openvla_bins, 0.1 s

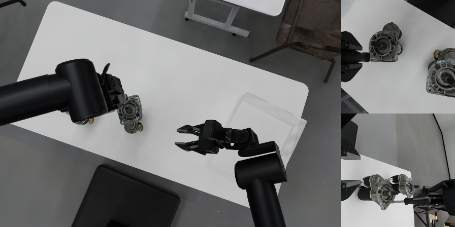R 32 77 867, -86 0 51, 16 -95 27, 35. L -160 -54 867, 12 4 99, -28 -96 7, 23. Camera 1156, 0 -10 -99

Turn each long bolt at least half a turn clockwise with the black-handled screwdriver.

128 128 128 128 128 128 84 128 128 128 128 129 143 0
